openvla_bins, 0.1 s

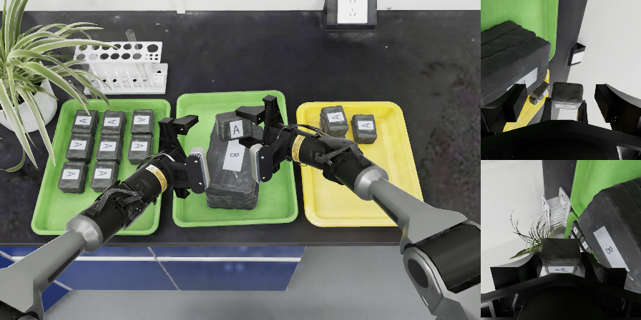R 9 -68 832, -75 -31 58, 9 83 56, 53. L -90 -34 813, 46 -49 74, -11 -86 -49, 85. Camera 896, -1 -48 -88

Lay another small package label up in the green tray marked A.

126 129 129 129 127 125 35 130 129 128 129 129 130 254
